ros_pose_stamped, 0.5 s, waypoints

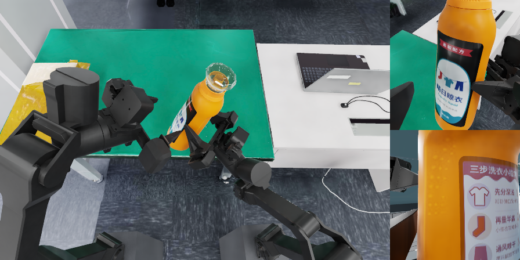R 284 -29 401, 53 62 58, 83 -53 -20, 79. L 241 41 477, 51 -70 -50, -84 -53 -11, 86. Camera -9 -7 873, 48 -3 -88, -5 -100 1
right_pose: {position: {x: 0.2842, y: -0.0291, z: 0.4008}, orientation: {x: -0.438, y: -0.138, z: -0.756, w: 0.467}}
right_gripper: {position: 0.0787}
left_pose: {position: {x: 0.2411, y: 0.0411, z: 0.4774}, orientation: {x: 0.745, y: -0.441, z: 0.459, w: 0.200}}
left_gripper: {position: 0.0860}

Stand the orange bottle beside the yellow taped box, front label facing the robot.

right_pose: {position: {x: 0.2508, y: -0.0161, z: 0.4151}, orientation: {x: -0.420, y: -0.167, z: -0.726, w: 0.518}}
right_gripper: {position: 0.0388}
left_pose: {position: {x: 0.2246, y: 0.0274, z: 0.4930}, orientation: {x: 0.717, y: -0.476, z: 0.461, w: 0.218}}
